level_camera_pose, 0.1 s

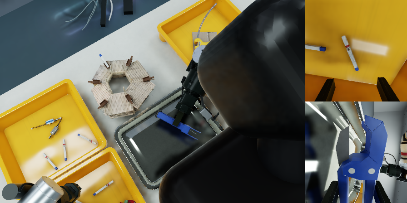R 85 837 219, -46 36 -81, -17 -93 -31, 47. L -270 837 -36, -1 100 1, -68 0 -74, 63. Camera 891, 0 94 34, 100 0 0
R521709305454536419483407469047 L432709241499600501432500426063

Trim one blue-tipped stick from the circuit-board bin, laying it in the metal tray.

R521709305454535419483407469043 L433711241500600501443501418063
